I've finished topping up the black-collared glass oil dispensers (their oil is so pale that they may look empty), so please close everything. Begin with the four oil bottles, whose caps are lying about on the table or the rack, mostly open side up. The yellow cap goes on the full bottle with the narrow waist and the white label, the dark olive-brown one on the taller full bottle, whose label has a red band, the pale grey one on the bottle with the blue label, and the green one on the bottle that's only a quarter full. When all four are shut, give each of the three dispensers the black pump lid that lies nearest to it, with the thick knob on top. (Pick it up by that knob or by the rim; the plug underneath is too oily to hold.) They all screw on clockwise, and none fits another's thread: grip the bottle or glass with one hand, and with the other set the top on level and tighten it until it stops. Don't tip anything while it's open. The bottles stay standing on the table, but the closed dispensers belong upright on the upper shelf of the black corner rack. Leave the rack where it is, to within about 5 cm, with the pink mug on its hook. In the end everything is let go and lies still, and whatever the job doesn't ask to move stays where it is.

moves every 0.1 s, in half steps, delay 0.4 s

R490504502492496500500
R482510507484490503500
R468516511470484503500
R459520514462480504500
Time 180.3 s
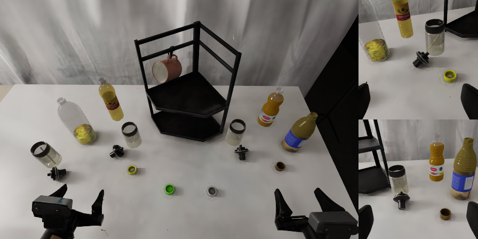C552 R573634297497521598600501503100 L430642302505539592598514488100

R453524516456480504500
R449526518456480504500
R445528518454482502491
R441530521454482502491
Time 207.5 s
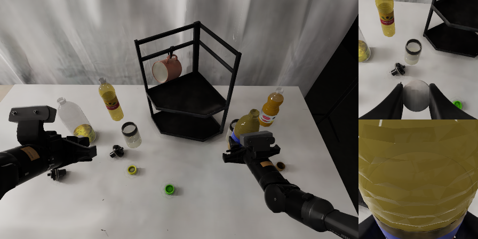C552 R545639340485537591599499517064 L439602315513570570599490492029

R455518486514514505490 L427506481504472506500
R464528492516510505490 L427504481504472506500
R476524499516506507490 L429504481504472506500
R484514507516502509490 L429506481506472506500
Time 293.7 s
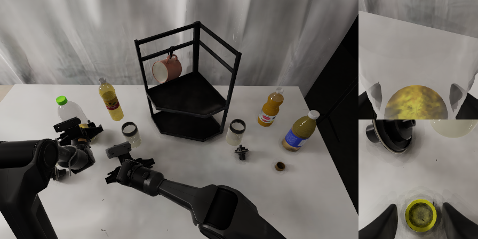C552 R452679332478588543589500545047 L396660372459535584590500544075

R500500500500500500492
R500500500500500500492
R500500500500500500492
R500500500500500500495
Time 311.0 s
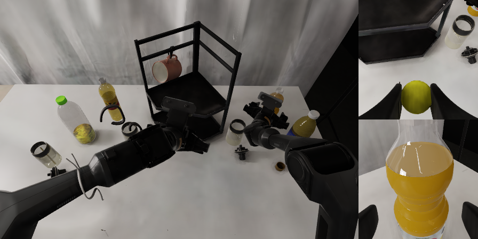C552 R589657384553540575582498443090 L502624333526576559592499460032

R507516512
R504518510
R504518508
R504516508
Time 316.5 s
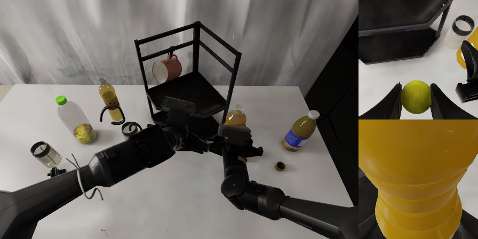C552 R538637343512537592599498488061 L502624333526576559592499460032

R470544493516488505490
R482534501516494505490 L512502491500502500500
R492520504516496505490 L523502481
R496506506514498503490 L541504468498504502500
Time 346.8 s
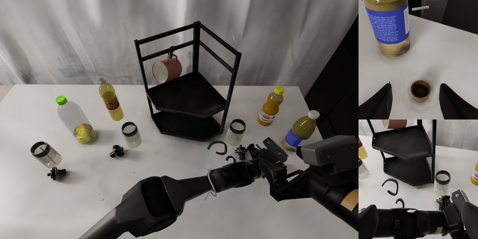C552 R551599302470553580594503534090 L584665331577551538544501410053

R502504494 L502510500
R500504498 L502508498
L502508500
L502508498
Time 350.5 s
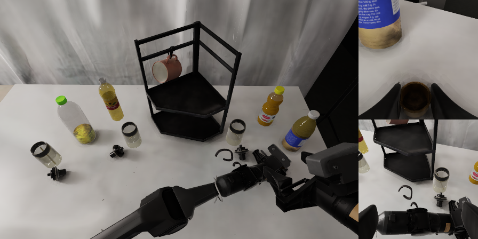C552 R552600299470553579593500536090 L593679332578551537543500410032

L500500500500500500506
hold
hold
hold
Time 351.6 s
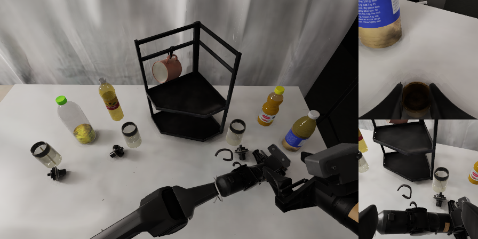C552 R553600299470554579593497537090 L592679332577552537543500410030

R475510529528474465500 L439442515466480500500
R475512531528474463500 L433458515460476500500
R475514531528476465500 L430466511456476500500
R475514529528476465500 L428468509454476500500
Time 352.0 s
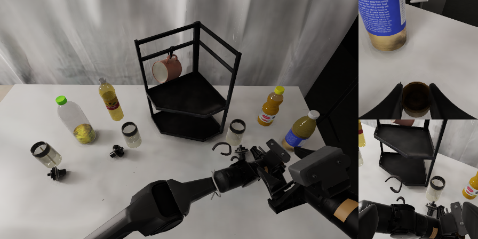C552 R551602303470548582587479544090 L587670331575555536545496411030

R475514527528476465500 L426466505456476500500
R475512527528476465500 L426462505456476498500
R477512527528476463500 L424462505458476498500
R477514527528476463500 L424464505460478498500
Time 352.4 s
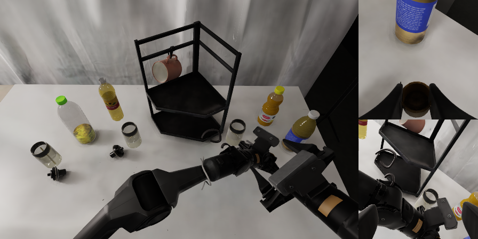C552 R547605307468542585574455550090 L576662334570563533556479420030

R477514527528476465494 L422464503460478496500
R477514525528476465494 L422466501458476496500
R477514525529476467493 L424466501458476494500
R477514523527476467495 L424466499458476494500
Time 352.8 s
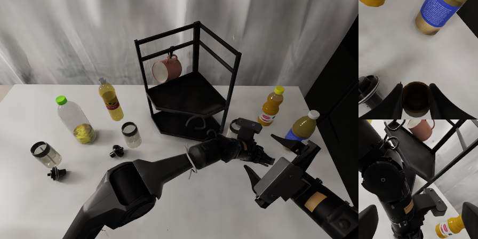C552 R544607311465536586556434550090 L563657335566570527566462436030

R477514523527476467493 L424466497460478494500
R479512523527476467495 L422466497460478494500
R481514523527474467493 L422466495462478492500
R481514521527472467495 L422466495462478492500
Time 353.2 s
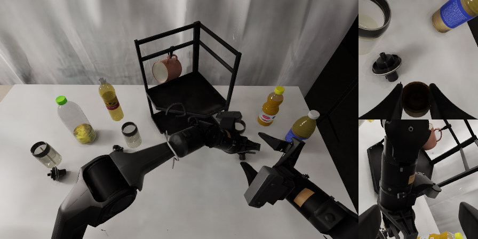C552 R541610314461531587534417544082 L550651336565574521573448455030

R479516517525472467493 L424466495462478490500
R477518515525472469495 L424466495462478490500
R479518517527474469493 L424466493462478490500
R483518519529476469494 L424468491461478488500
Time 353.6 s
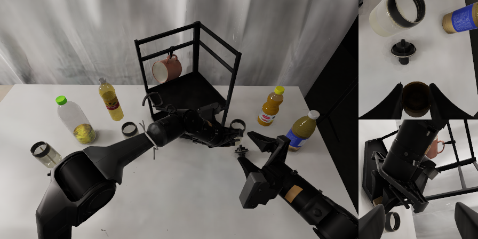C552 R538612318456526586511406533074 L537645337565575514576438477030

R483516519529476471492 L452478490474486491500
R485516519529476473495 L478488491484494495500
R485518519529476473494 L496496490492498498500
R485518519529474473500 L501498488
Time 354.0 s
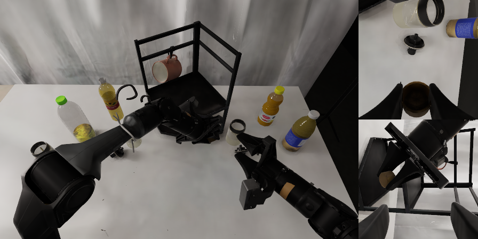C552 R534615320448523582487403520065 L524639337568573508573432501030

R487520517529474471500 L502498490
R487518517531472471500 L502498492
R487514517533472473500 L502498492
R489512519533474475500 L502500494
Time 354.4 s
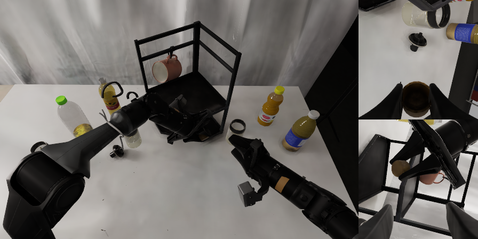C552 R531619323441522578469405503057 L519637338569572506571431510030

R489510519535474474500 L502500496
R491510518535474474500
R491512518535472476500
R491514518535472478500
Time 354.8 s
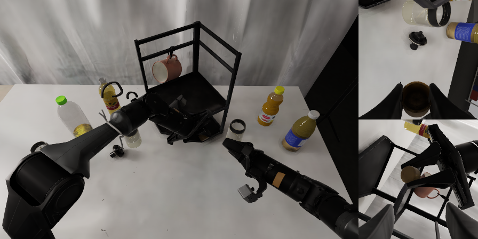C552 R529624325433521571454413483056 L519637337569572505571431511030

R487510519529478485500
R487506517522484489500
R487502517516490493500
R487502517512492497500
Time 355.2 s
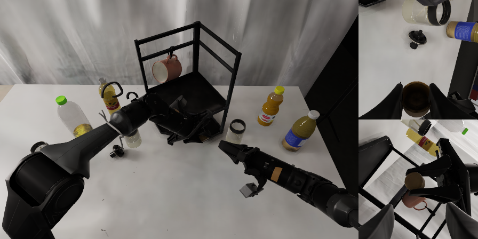C552 R527627326426520564446425461056 L520637336569572505571431512030

R487502515510492498500
R485500515510492498500
R489498515510496500500
R492496510506498502500
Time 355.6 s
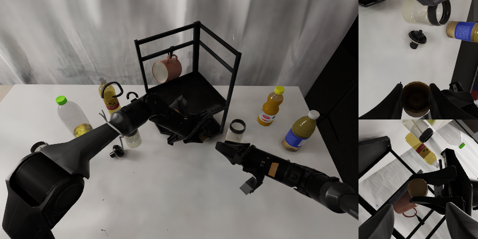C552 R525630328422520559445434449056 L520637336569572505571431512030

R496494508
R498492508
R498490508
R498490508
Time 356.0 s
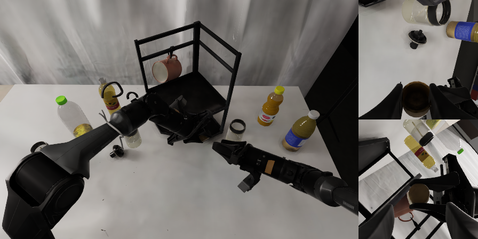C552 R523631329420520557445438444056 L520637336569572505571431512030

R498492506
R500496504
hold
hold
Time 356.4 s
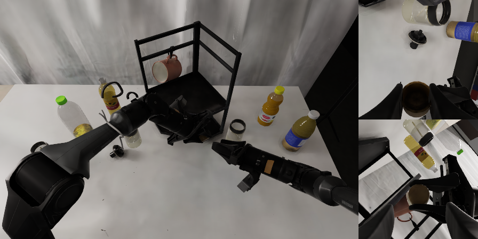C552 R523631330420519557445438444056 L520637336569572505571431512030

hold
hold
R488504509
R477506517
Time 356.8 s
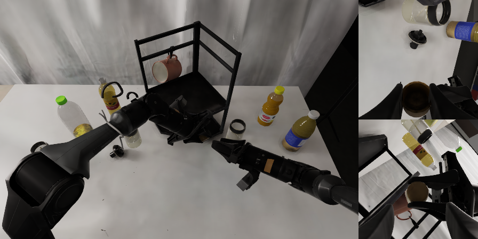C552 R523631330420518557446438444056 L520637336569572505571431511030

R469510523
R473514525
R483514521
R487512517
R487510515
R487510515
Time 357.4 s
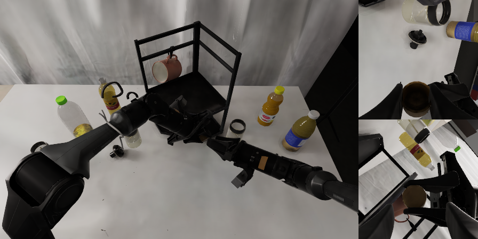C552 R519631332419516556448437443056 L520637336569572505571431511030

R487510515
R489510513
R489510513
R490510510
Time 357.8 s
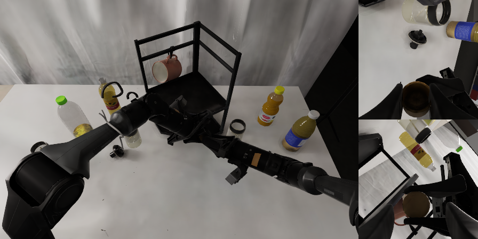C552 R516632335419516556448437443056 L520637336569572505571431511030

R494508508
R498508506
R502506504500502498495
R502506502500502498495
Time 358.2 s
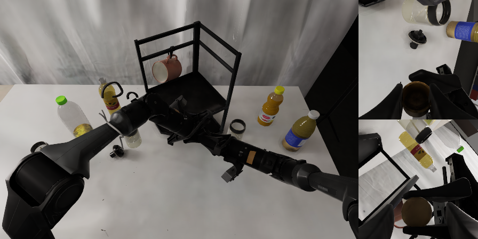C552 R513632337419516556447437443056 L520637336569572505571431512030

R502506502500502498494
R502506500498502498494
R502506500498502498494
R502506500498502498494
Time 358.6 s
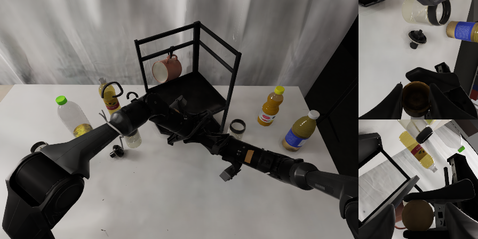C552 R512633338419516557447437443053 L520637336569572505571431512030

R502504500500502498494
R502504500500500498494
R502502500498500500494
R502502500498500500494
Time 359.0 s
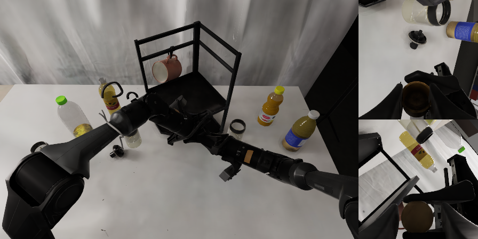C552 R512633338419517557447438443045 L520637336569572505571431512030

R502502500500500500494
R502502500500500500494
R502500500500500500494
R502500500498500500494
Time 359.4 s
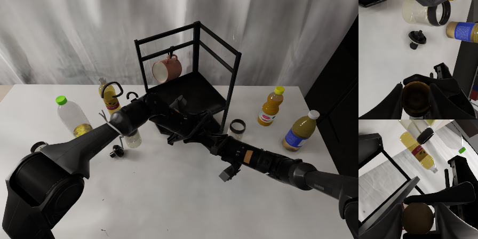C552 R512633338419517557446438443036 L520637337569572505571431512030

R502500500498500500495
R502500500498500500495
R500500500500500500507
R500498502
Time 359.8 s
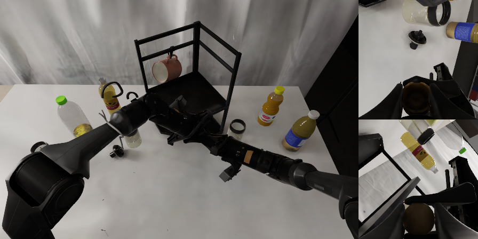C552 R512633338420517557446438443032 L520637337569572505571431512030

R500498502
R500498500
L500500500502502500519
R500500500 L500498500502502500519
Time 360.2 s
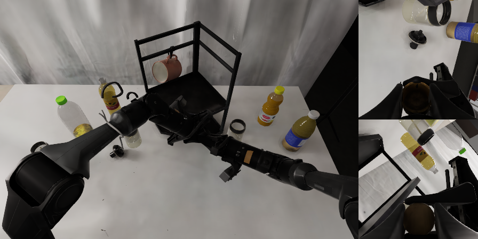C552 R512633337419518557446438443031 L520637336569572505571431513030

L500500500502500500511
R498496498
R498496498
R498496498
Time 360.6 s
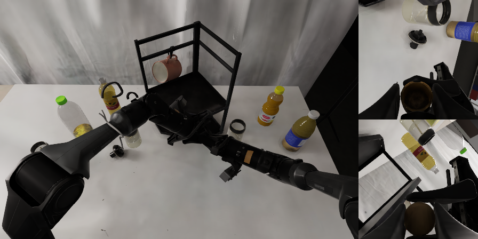C552 R513634338420518557446438444030 L520637336569572505571431511042

R498498498 L491492512
R498498498 L481484523
R498496498 L468474537
L454468548502494500500
R494496500494506504500 L442478553504488502500
R490492502486514507500 L438490553506484504500
R486490505474524509500 L434496551510480504500
